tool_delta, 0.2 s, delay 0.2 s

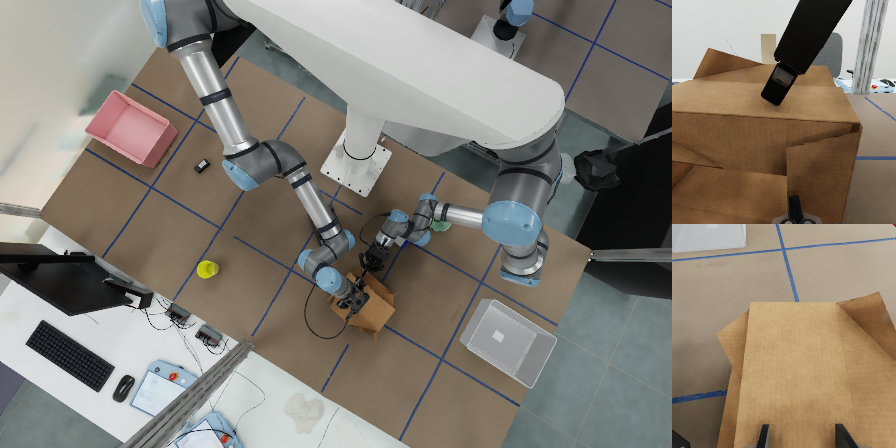R 90 1208 -161, 38 87 -32, -64 0 -77, 59. L 125 1291 -71, -45 41 -79, -87 0 50, 0. Camera 1362, 0 99 12, 100 0 0

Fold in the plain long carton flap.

R500500500500500500501 L449436471486457511501
